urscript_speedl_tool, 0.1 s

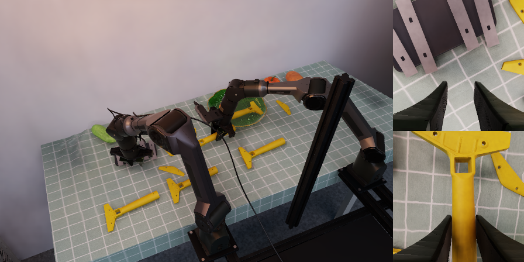R 72 952 920, -24 97 -1, -48 -11 87, 25. L -215 965 798, 9 98 18, 99 -7 -13, 30. Camera 1016, 0 71 70, 100 0 0

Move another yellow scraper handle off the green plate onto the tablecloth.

speedl(in_tool([0.034, -0.033, 0.032, 0.05, 0.03, 0.03]), a=5) # right
rq_move(201) # right
speedl(in_tool([0.007, -0.030, 0.004, 0.12, 0.02, -0.40]), a=5) # left
rq_move(177) # left
